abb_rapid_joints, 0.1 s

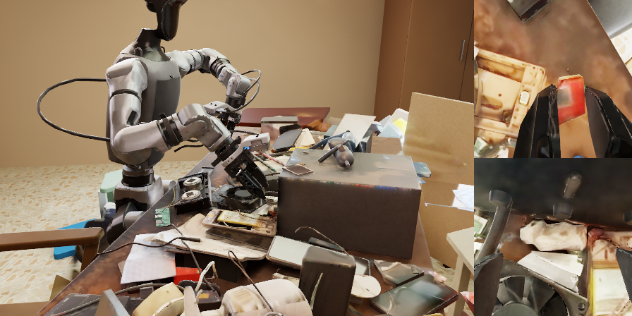R joints -28 -44 6 -17 81 65 -47, 332 -193 66, 69 -2 -72, 8 -99 10, 78. L joints -55 92 -62 -36 -14 7 -68, 148 142 64, -24 -28 -93, -81 59 2, 20. Camera 480 -1065 443, -22 92 -33, 97 23 0
T_ROB_R: MoveAbsJ [-27.9,-43.8,5.7,-17.4,81.2,64.8,-46.7], vmax, fine, tool0;
T_ROB_R: g_MoveTo 78.4;
T_ROB_L: MoveAbsJ [-54.6,91.7,-61.7,-36.4,-13.8,6.9,-68.3], vmax, fine, tool0;
T_ROB_L: g_MoveTo 20.3;

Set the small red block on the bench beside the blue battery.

T_ROB_R: g_MoveTo 79.7;
T_ROB_L: MoveAbsJ [-49.6,101.5,-62.0,-27.8,-15.1,-12.1,-65.2], vmax, fine, tool0;
T_ROB_L: g_MoveTo 0.0;
